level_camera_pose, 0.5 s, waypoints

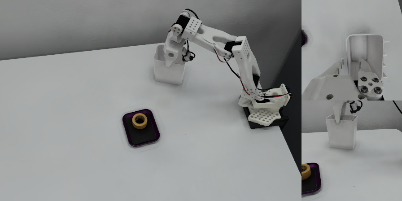R 53 705 620, -14 99 7, 27 -3 96, 26. Camera 810, 0 83 56, 100 0 0
R513676405486599507527497596026

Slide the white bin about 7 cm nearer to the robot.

R513678406488599507528497596000
